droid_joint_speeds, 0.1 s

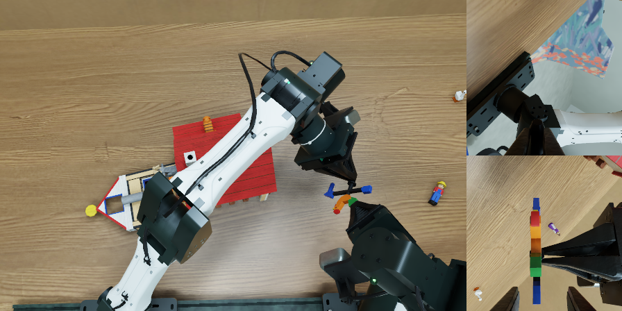R joints 60 40 62 -79 33 -85, 154 -177 281, 70 10 -71, 49 65 58, 29. L joints -45 130 129 -77 55 -31, 236 -181 228, -49 -66 -57, -10 -60 79, 8. Camera 34 36 906, 34 -1 -94, -3 -100 0

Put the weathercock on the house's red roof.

[-0.03, 0.01, 0.00, 0.03, -0.02, -0.03, 0.69, -0.01, -0.02, -0.03, 0.02, 0.00, -0.01, 1.00]
